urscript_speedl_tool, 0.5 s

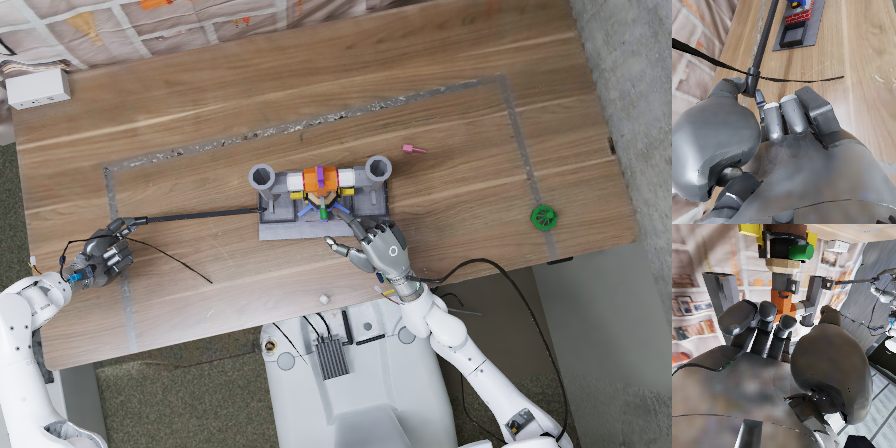R -1 1174 192, -79 26 56, -22 73 -64, 61, tips -58 -124 241, -56 -200 240, -11 -127 172, 11 -127 167, 23 -134 139. L -439 1216 206, 79 9 60, 2 98 -17, 15, tips -68 152 218, -69 178 220, -32 148 127, -13 151 125, 2 166 111. Camera 1384, 0 99 16, 100 0 0

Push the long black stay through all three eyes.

speedl(in_tool([0.000, 0.000, 0.000, 0.00, 0.00, 0.00]), a=5) # right
rq_move(94) # right
set_thumb([0.000, 0.000, 0.000]) # right
set_index([0.000, 0.000, 0.000]) # right
set_middle([0.000, 0.000, 0.000]) # right
set_ring([0.000, 0.000, 0.000]) # right
set_little([0.000, 0.000, 0.000]) # right
speedl(in_tool([0.001, -0.002, 0.004, -0.08, 0.01, -0.12]), a=5) # left
rq_move(255) # left
set_thumb([0.000, 0.000, 0.000]) # left
set_index([0.000, 0.000, 0.000]) # left
set_middle([0.000, 0.000, 0.000]) # left
set_ring([0.000, 0.000, 0.000]) # left
set_little([0.000, 0.000, 0.000]) # left
